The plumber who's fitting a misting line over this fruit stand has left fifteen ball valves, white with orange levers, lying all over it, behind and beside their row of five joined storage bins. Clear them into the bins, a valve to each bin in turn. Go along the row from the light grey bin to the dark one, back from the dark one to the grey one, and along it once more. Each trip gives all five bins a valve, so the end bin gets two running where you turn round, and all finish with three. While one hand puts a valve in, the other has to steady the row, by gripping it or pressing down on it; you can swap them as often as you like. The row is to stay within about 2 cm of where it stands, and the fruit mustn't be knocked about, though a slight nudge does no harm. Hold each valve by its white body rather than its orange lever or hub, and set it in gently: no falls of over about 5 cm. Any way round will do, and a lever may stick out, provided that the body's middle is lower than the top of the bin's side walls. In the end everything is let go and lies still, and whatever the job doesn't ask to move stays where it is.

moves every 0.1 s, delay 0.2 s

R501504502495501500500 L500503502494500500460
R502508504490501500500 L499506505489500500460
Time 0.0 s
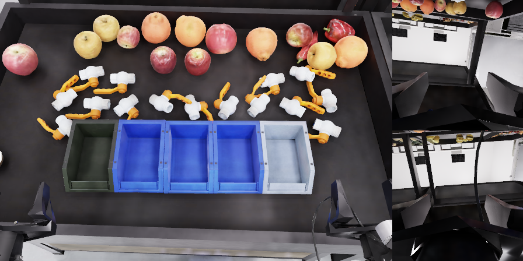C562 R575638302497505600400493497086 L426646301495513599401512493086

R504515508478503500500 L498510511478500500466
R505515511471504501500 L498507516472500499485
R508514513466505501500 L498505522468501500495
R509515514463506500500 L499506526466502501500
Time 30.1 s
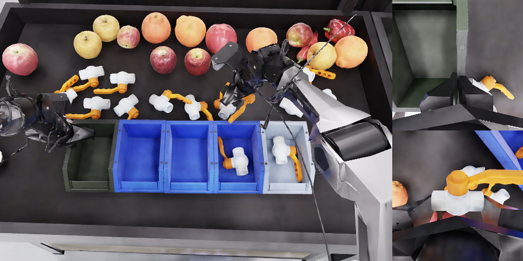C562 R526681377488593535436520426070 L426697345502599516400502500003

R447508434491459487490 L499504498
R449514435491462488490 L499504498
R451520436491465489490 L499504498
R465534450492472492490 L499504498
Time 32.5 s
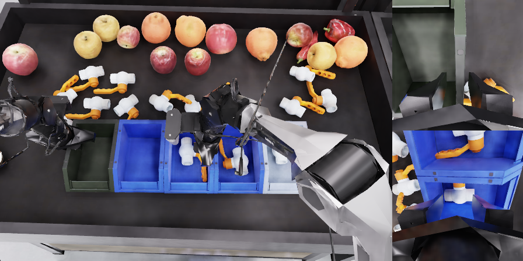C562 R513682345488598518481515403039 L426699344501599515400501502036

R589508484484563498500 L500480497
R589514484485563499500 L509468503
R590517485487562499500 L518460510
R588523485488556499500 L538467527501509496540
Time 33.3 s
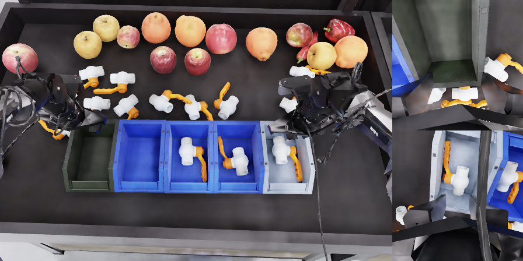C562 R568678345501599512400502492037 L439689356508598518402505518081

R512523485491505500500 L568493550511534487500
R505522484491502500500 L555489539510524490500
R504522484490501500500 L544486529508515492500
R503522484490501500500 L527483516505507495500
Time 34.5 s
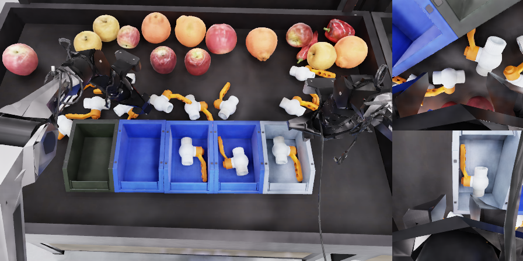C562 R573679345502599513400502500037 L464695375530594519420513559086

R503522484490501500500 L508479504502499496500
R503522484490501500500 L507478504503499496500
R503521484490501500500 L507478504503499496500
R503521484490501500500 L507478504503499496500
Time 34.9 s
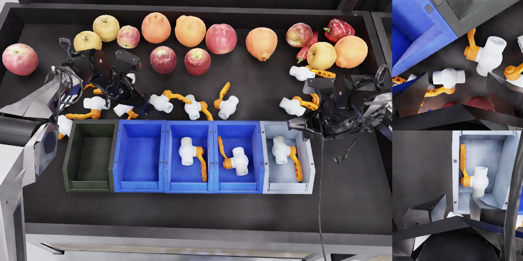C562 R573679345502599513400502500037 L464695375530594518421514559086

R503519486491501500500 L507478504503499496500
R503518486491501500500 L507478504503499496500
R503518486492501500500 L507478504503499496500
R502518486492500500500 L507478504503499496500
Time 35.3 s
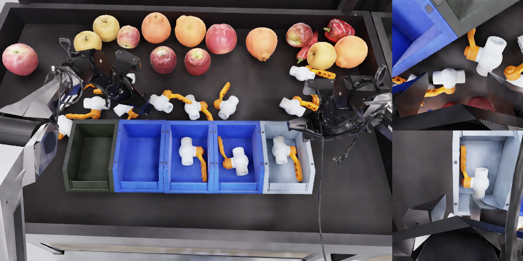C562 R574680345502599512400502500037 L464695375530594518421514559086

R502518486492500500500 L507478504503499496500
R502517488492500500500 L506480503503499497500
R502516488492501500500 L504484503502500498500
R502516488492501500500 L503491502
R502516488492501500500 L503495500
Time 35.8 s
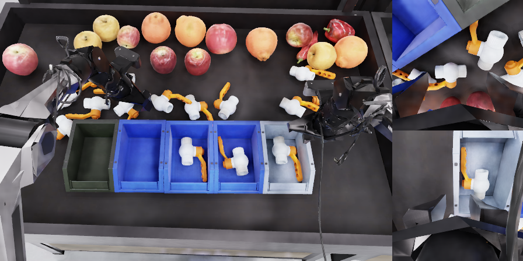C562 R574680344502599511400502500037 L465691376532593521420514559086

R502516488492500500500 L502496500
R502516488492500500500 L502496501
R502513489494500500500 L502496500
R501511490494501500500 L502496501
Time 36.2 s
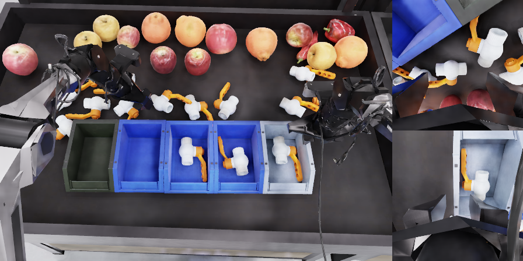C562 R574682344502600509400502501037 L465691376532593520421514559086

R501511490494501500500 L502497501
R501510491494501500500 L502496501
R501510491495500500500 L502496501
R501510491495500500500 L509504506
R501510491495500500500 L517512512500501500500
R501510491495500500500 L530525521
R501510491495500500500 L539537526
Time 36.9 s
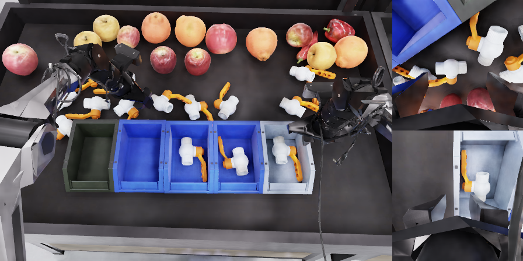C562 R574682344502600509400502501037 L467691378532592521421514560086

R501509492495500500500 L533539522500501500500
R501506494496500500500 L524536516
R501503496 L513525511
R500501497 L507515511
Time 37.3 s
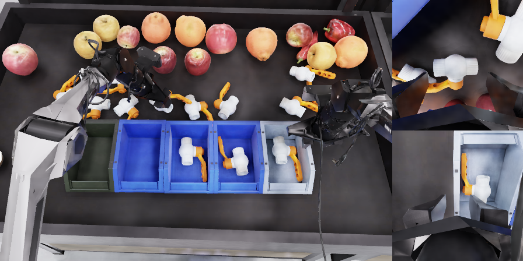C562 R574684342502600506400502501037 L478705385533592519422515561086

R500501498 L504504507502499500469
R500501497 L502497505502499500469
R500501498 L501495504502499500483
R500501498 L501495504502499500485
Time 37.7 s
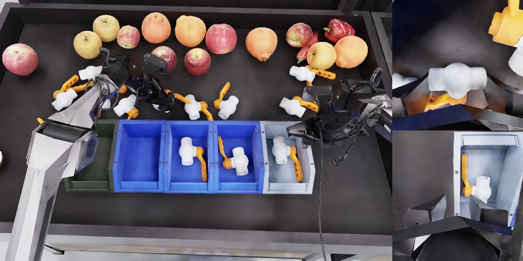C562 R574684342502600506400502501037 L480710386533592519422515560071

R500501498 L502479505503499500485
R500501498 L502463506504499499485
R500501498 L501446501503500499490
R500501498 L501432497503500499490
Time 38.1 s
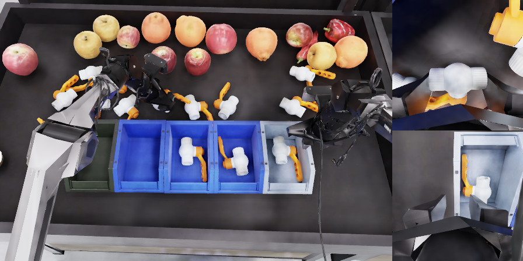C562 R574684342502600506400502501037 L480709386532593519421515560071

L499436494503500500490
L498449492
L499470494
L500485496
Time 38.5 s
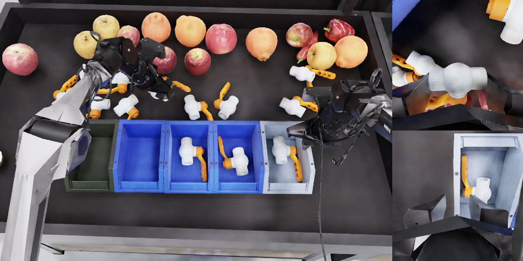C562 R574684342502600505400502501037 L479691385533592521422515560071

L500491499
L500492500
L501490501
L501490501
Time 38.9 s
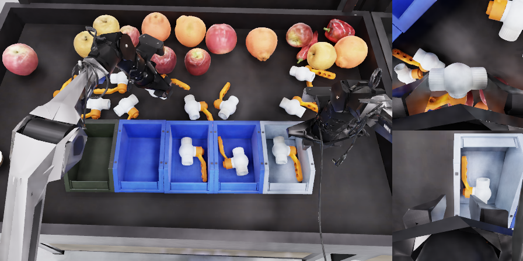C562 R574684342502600505400502501037 L479690384533592520422515560071

L501490502
L501490502
L501489502
L501489502
L501489502
L501489502
L501489502
L501491502
L501492502
L501493502
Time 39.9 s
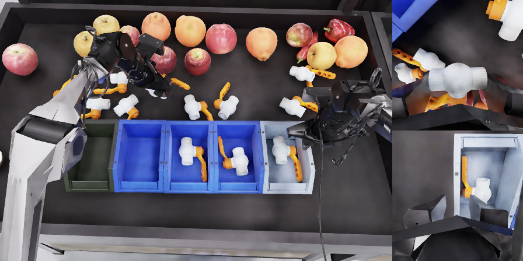C562 R574684342502600505400502501037 L479689384533592520422515560071

L501493501
L501493502
L501493502
L501493502
L501493502
L501493502
L501493502
L500494501
L500496501
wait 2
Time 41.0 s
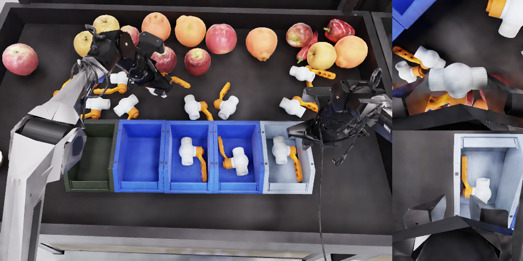C562 R574684342502600505400502501037 L480687384533592521422514560071

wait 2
R498505506507500500500
R497510511514499501500
R496520515514499501500 L496499491501503503490
R496525519511499501500 L492496482502506506490
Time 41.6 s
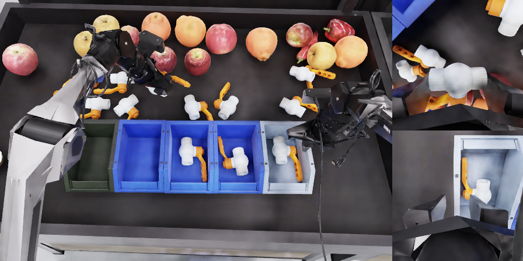C562 R574687341502600507400502501037 L480687384533592521422514560071

R497523517507500501500 L483498460504518517490
R497520512505500500500 L477500444506529526490
R498510508504500500464 L472508432504539534490
R498503507504500500464 L469514429502545538490
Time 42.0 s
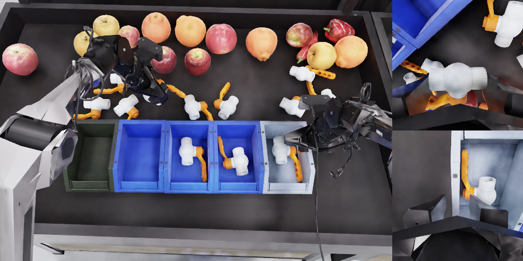C562 R574695344501599514400501501037 L474686372522596518430502572071

R498499507504499500479 L469524434498542535490
R498499506503500500500 L469531439496538532490
R498499506503499500500 L478546461496526522490
R498499506503499500500 L485557480496517515490
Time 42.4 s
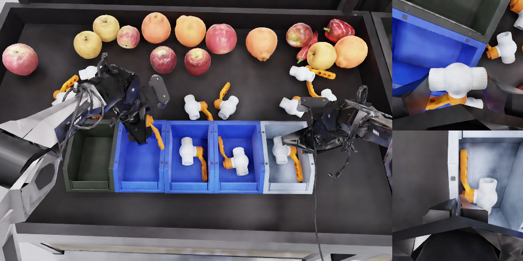C562 R574696344501599515400501501003 L465688348495599515474485595071

R498499506503499500499 L490557494497509509490
R498499506503499500499 L492555496497505506490
R498499506503499500499 L492545494497502505490
R498499506503499500499 L492537493497502504490
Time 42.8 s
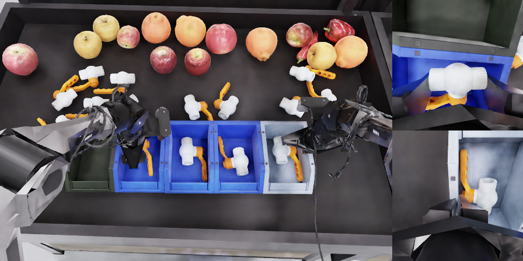C562 R574696344501599515400501501003 L463701345489598516488483598071

R499499506503499500499 L491529492496502505514
R499499506503499500499 L490525490495502505510
R499499506503499500499 L490520489494501505505
R499499506 L490519489494501505500
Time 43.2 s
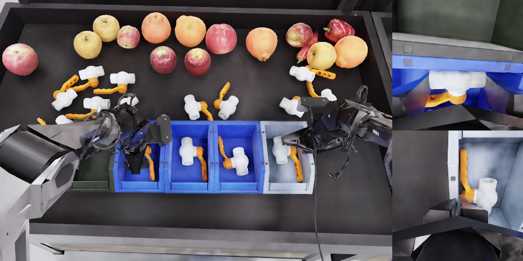C562 R574696344501599515400500501003 L463706345489598517488482598081

R499499506 L491510487494501506500
R500499506 L491501485494501506500
R500499506 L490481491494500505500
R499499506 L489464498495498504500
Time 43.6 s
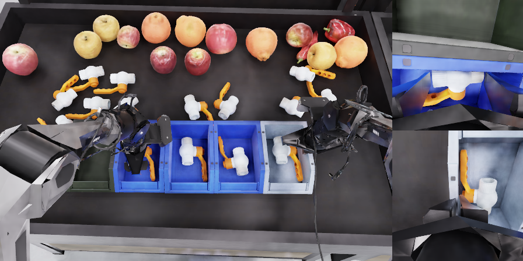C562 R574696344501599515400500501003 L463705345489598518488481598080

R499499506 L487463515496491497475
R499499506503499500499 L484469530498483491475
R500499506 L480485549498472482489
R500499506 L479497562498465476500
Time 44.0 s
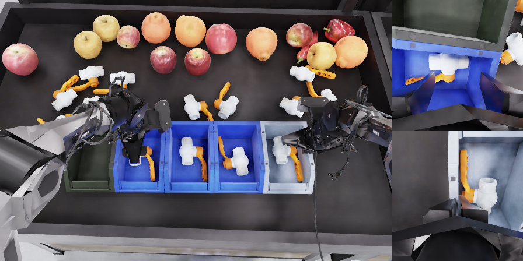C562 R574696344501599515400500501003 L463690350494598518478482596056

R499499506 L480509566496465474500
R499499506 L482517564494467475500
R499499505 L486519548493477482500
R500499506 L491517533494485488500
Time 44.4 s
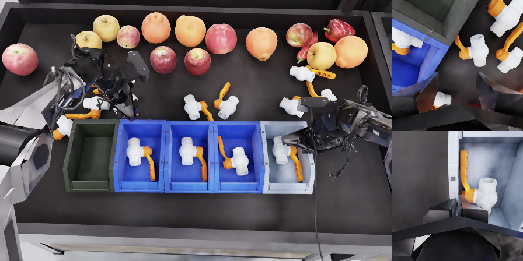C562 R574696344501599515400500501003 L458687374515596522439492578055

R500499506 L496514514495493494500
R499499506 L498512503495497497500
R499499506 L499510498496499499500
R499499506 L498510497496500499500
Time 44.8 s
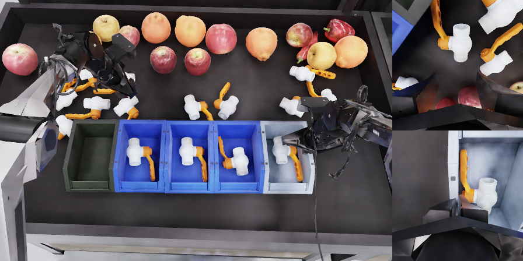C562 R574696344501599515400500501003 L457689383522595522429500570055

R500499506 L498510497497499499500
R500499505 L498510497497499500500
R500499506 L498510498497500500500
R499499506 L497510498497500500500
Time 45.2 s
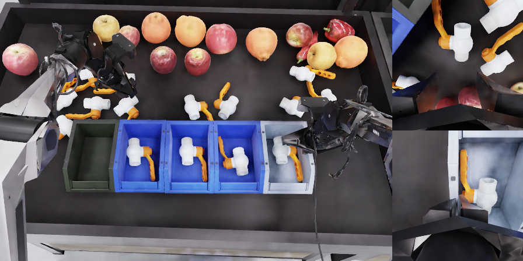C562 R574696344501599515400500501003 L457689383522595522429501570055

R499499505 L497510497497500500500
R499499505 L497510497497500500500
R500499506 L497510497497500500500
R500499506 L497510497497499500500
R499499506 L497510497497499500500
R499499505 L497511497497500500500
R499499505 L497510497497500500500
R500499506 L497510497497500500500
R500499506 L498511497497500500500
R500499505 L497511497497500500500
R499499505 L497510497497499500500
R499499506 L497510497497499500500
R499499506 L497510497497500500500
R500499505 L497510497497500500500
R500499506 L497510497497500500500
R500499506 L498510497497500500500
R499499506 L497511497497499500500
R499499505 L498509497497499500500
R499499505 L498508497
R500499506 L498507498
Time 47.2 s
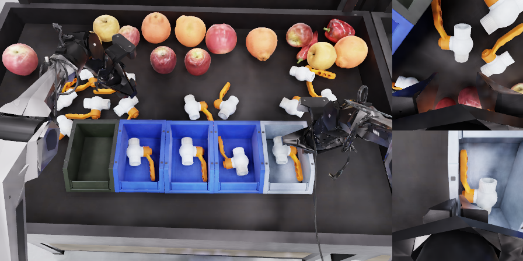C562 R574696344500599515400500501003 L457689383522595521429501570055

R500499506 L498507498
R500499506 L498508497
R500499505 L498507498
R499499505 L498507498
R499499505 L499515503499500500500
R499499505 L500523508
R500499506 L503539515500500500500
R500499506 L506550520501500499500
R500499505 L508548518
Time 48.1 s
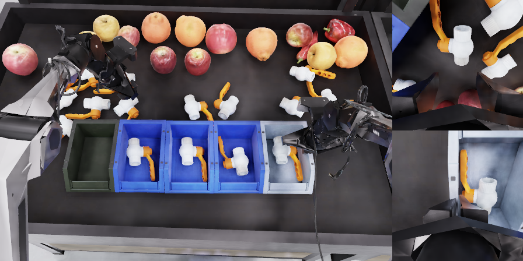C562 R574696344500599515400500501003 L457695385522595520429502570055

R499499505 L509542514
R499499506 L508528510
R500499506 L508519508
R500499505 L506509506502500500460
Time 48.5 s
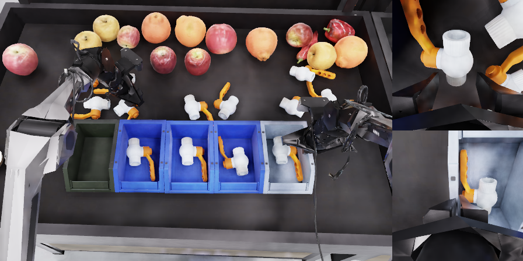C562 R574696344500599515400500501003 L459710389522595520428503570055

R500499505 L504504504502500500460
R499499505 L503501503502500500474
R499499506 L502501502501500500487
R500499505 L502501501501500500487
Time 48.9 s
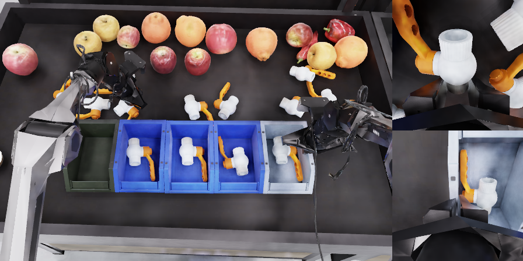C562 R574696344500599515400500501003 L460712390523595521428502570028

R500499505 L502501501501500500487
R500499506 L500492510503500500490
R499499506 L499482518505500499490
R499499506 L499469521506500499490
R500499505 L497459519506499499490
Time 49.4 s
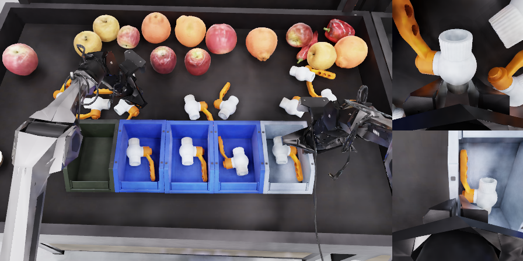C562 R574696344500599515400500501003 L460711392523594523429500570028

R500499505 L497448511508498498490
R500499506 L498441504511498498490
R500499505 L498448500510498498490
R499499505 L500456503510499498490
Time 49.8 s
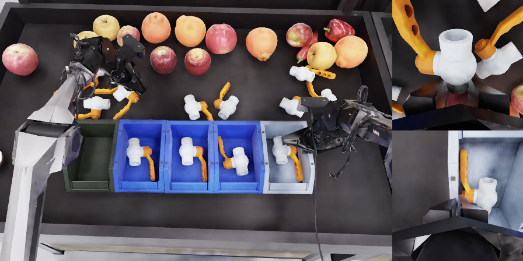C562 R574696344500599515400500501003 L460698396524593529428497569028

R499499505 L501473504507499498490
R500499506 L500487504505500499490
R500499505 L500493504503500499490
R500499505 L500494505503500499490
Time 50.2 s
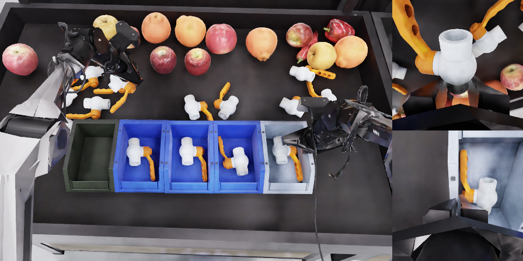C562 R574696344500599515400500501003 L460688396525590535427494568028

R499499505 L500492505503500499490
R499499506 L500492505503500499490
R499499506 L499493505503499500490
R500499505 L499493505503499500490
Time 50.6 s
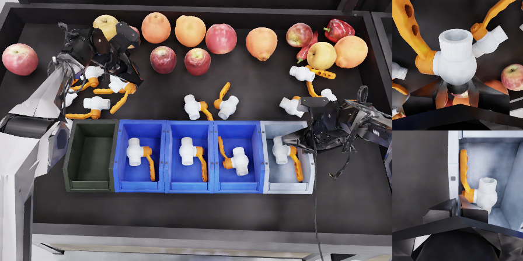C562 R574696344500599515400500501003 L460689395526590535427494569028

R500499505 L499492505503499499490
R500499505 L499492505503500500490
R500499506 L499493505503500500490
R500499505 L499492505503500500490
R499499505 L499493505503500500490
R499499506 L499493505503499500490
R500499505 L499492505503499500490
R500499505 L499493505503500500490
R500499505 L500493505503500500490
R499499506 L499492505503500500490
R499499506 L499493505503499500490
R500499505 L499493505503500500490
R500499506 L499492505503500500490
R500499505 L499493505503500500490
R500499505 L499493505503500500490
R500499505 L499492505503500500490
R499499505 L499492505503499500490
R499499506 L496486500501497500490
R500499506 L493479495499495500490
R500499505 L484472477493488500490
R500499505 L476468462489481500490
R499499506 L466484446484471501490
R499499505 L459501437482465502490
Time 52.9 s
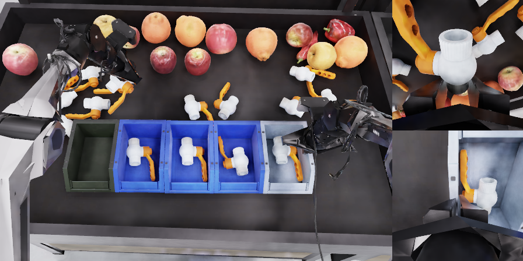C562 R574696344500599515400500501003 L457682389522593531421499561028

R500499505 L456521431482462504490
R500499505 L455533430482461506490
R500499505 L460537439486468506490
R499499506 L464537445490474506490
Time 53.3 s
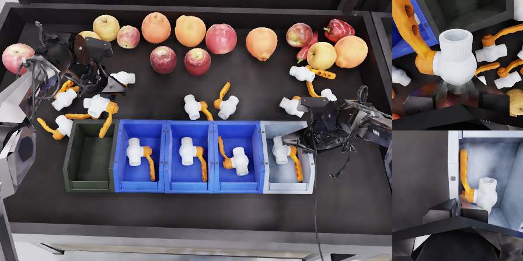C562 R574696344500599515400500501003 L445683366509598516403504524028

R500499505 L475543466494485505490
R500499505 L485549482497493504490
R500499505 L492548493498498503490
R500499505 L494547495497500502490
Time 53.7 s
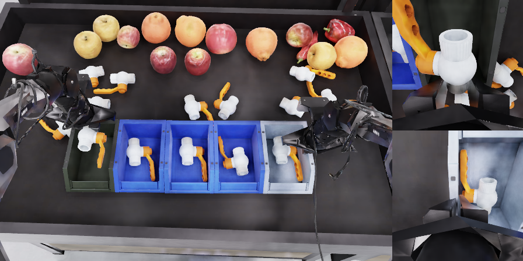C562 R574696344500599515400500501003 L438692353502599511400502501028

R499499505 L494539494496501502490
R499499506 L494532494497501502490
R500499505 L494525492496501502514
R500499505 L495522489495501502512
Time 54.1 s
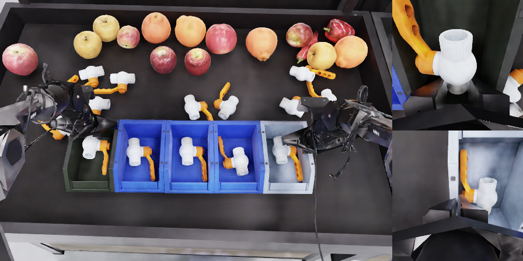C562 R574696344500599515400500501003 L438702353502599512400502500028

R500499506 L495519489494501502507
R499499505 L494518489494501502500
R499499505 L494507488494502503500
R500499505 L494496487494502503500
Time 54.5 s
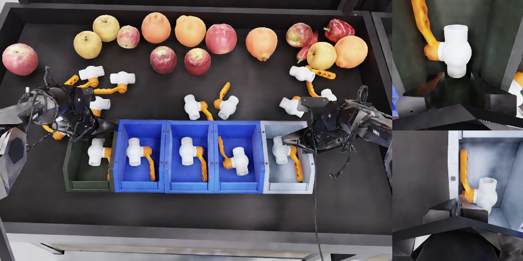C562 R574696344500599515400500501003 L438703353502599512400502500039

R500499505 L495479487494501502500
R500499505 L495465488494501502500
R500499505 L492470509495503501540
R500499505 L489481529496504501540
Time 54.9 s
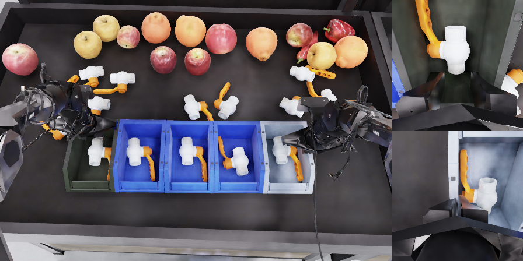C562 R574696344500599515400500501003 L437695352502599511400502500039

R499499505 L485494548496506499533
R499499505 L482505558495506499513
R500499505 L483511547494506499500
R500499505 L486513532494504500500
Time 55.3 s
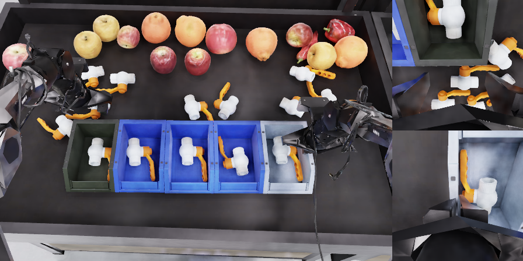C562 R574696344500599515400500501003 L435687369504599514400504504086

R500499505 L492512512494503501500
R500499506 L496510501495502501500
R500499505 L497509495496501501500
R499499505 L497508495496501501500
